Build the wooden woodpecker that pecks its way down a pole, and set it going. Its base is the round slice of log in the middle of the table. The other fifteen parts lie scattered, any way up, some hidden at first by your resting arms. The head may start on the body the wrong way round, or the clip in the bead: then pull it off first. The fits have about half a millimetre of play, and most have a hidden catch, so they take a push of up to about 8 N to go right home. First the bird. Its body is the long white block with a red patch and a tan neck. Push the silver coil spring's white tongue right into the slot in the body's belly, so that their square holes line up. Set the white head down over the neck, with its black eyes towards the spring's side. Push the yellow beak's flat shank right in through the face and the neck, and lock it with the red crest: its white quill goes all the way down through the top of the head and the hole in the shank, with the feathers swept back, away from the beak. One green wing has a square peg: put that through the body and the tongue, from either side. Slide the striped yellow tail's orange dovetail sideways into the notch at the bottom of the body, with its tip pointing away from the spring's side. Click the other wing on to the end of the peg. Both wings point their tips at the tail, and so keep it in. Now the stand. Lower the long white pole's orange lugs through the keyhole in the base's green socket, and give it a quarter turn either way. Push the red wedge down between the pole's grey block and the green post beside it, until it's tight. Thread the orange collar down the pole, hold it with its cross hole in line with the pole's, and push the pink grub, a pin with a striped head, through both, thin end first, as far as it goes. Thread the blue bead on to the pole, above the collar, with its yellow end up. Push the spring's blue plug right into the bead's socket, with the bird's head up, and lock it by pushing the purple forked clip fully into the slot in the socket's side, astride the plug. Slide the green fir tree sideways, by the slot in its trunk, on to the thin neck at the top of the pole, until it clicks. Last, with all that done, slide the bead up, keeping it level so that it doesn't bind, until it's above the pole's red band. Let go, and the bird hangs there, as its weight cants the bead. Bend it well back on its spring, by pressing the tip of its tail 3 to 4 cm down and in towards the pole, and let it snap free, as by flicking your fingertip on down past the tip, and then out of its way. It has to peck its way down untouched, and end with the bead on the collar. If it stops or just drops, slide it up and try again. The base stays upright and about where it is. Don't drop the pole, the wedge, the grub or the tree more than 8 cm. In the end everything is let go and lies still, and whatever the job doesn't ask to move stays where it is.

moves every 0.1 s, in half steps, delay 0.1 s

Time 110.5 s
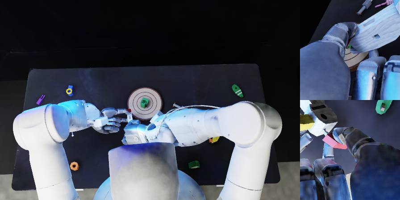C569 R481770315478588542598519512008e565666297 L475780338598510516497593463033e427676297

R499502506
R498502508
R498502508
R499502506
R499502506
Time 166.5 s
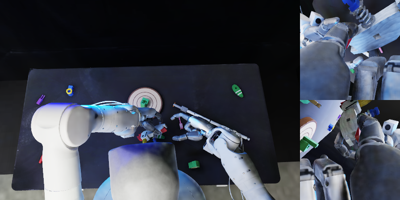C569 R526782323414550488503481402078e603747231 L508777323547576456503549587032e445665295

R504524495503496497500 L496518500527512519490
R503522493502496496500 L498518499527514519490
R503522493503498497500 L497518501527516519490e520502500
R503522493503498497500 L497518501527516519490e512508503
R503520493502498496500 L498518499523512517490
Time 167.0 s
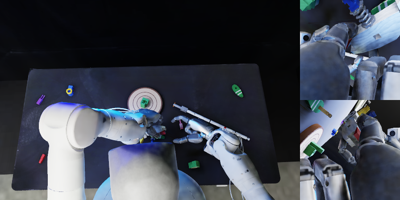C569 R527788321416553487505484401078e604747232 L507783323526593473509526596032e450664295

R502514496 L501512498515508511490
R502512496502498496500 L500510500513508510490e503510503
R503514495 L498512499517510512490e502512505
R504514495503498497500 L498512499517508512490
R504514495 L501512498515508511490
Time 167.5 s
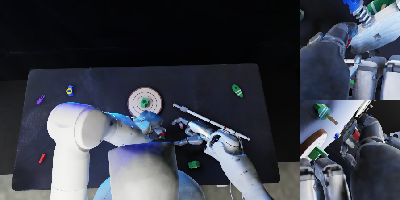C569 R528792320418556487506486401078e604747231 L507786323512598487515511598032e454666295

R503512495501496498500 L501510498515508511490e505512504
R503510495 L500508500513508510490e494514508
R503508495501498498500 L498508499510506507490
R502506496 L501504498506504505490
R501504498 L500506500
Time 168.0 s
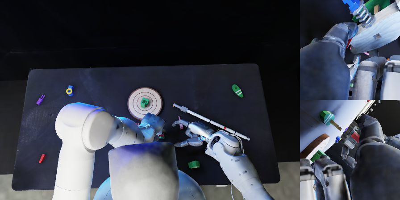C569 R529795319419557486507487401078e604747232 L507788323503600498521501598032e458668296

R501504498501498498500 L500508500504502502490e484516510
R501504498 L500508500e480518511
R502504496 L500508500502500501490
R502504496 L500506500
R501504498 L500506500501502503490
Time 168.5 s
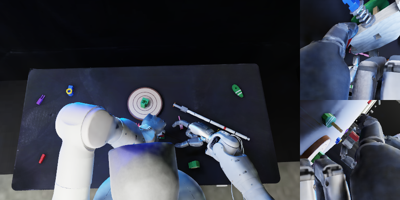C569 R529796319420558486508487401078e604747232 L507790323501600501522499597032e457671297

R501504498503500499500 L500508500
R501504498 L501508498504502502490e490514507
R500504496 L500506500e488514508
R502504496501498498500 L498506499
L500508500501502503490
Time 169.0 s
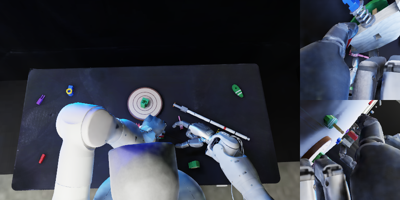C569 R530797318420559487508488401078e604747231 L507792323500600503524497597032e457673298

R501502498 L500508500
L500504500
hold
Le492506503
Le492506503
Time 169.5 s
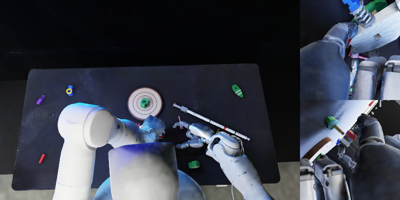C569 R530797318421560486508488401078e604747231 L507793323499600503525497597032e458674298

hold
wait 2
L500504500
L500506500
L500504500
hold
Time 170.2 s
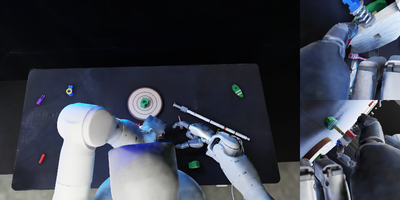C569 R530797318421559486509488401078e604747231 L507794323499600503524497597032e457675298

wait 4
L500502500
L500506500
L500506500
L500506500
L500506500
L500506500e489512506
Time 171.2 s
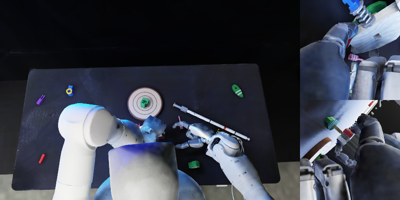C569 R530797318421559486509488401078e604747231 L507795323499600503524497597032e457676299

L500506500e487512505
hold
hold
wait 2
L500506500
L500510500
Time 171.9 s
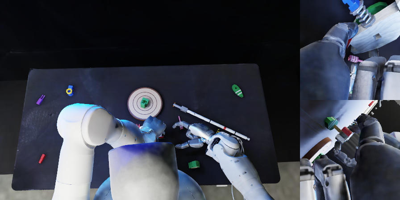C569 R530797318421559486509488401078e604747231 L507796323499600503525497597032e456678299

L500510500
L500510500
L500510500
L500506500
L500506500
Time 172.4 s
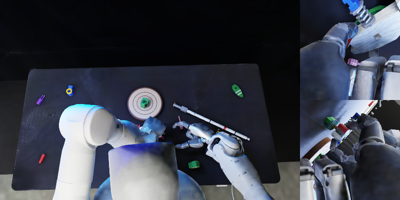C569 R530797318421559486509488401078e604747231 L507799323499600503524497597032e456680300

L500508500
L501508498
L500506500
L500506500
L500508500
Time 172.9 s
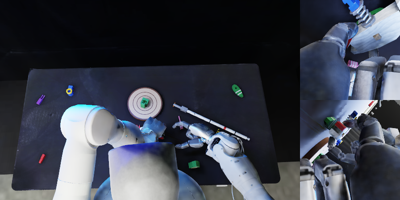C569 R530797318421559486509488401078e604747231 L507800323499600503524497597032e457682300

L500508500
L501508498
L501504498
L500504500
L500506500
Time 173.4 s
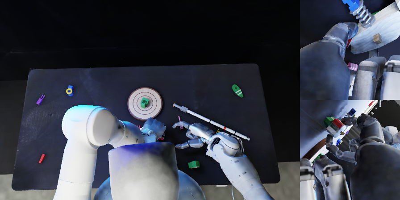C569 R530797318421559486509488401078e604747231 L507802323499600503524497597032e457683300

L500506500
hold
hold
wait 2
L499502497502500501522
L499502497502500501522
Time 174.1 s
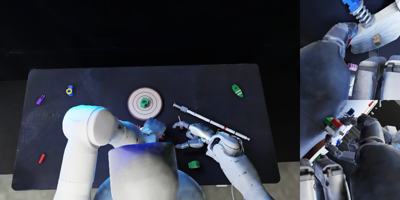C569 R530797318421559486509488401078e604747231 L507803323499600504524496597032e457684300

L499502497500500500516
hold
hold
hold
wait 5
R511498501502496496481 L499498502
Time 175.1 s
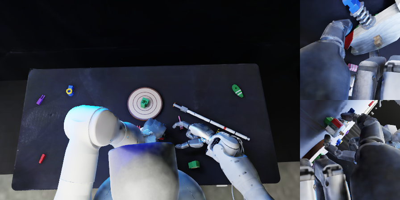C569 R530797318421560486509488401078e604746231 L507803323499600504524496597048e458683300

R522496499503494493481 L500494500
R527494499504494491494 L500494500
R527492499504494491500 L500494500
R527492499504494491500 L500494500
R525494498504494491500 L500494500
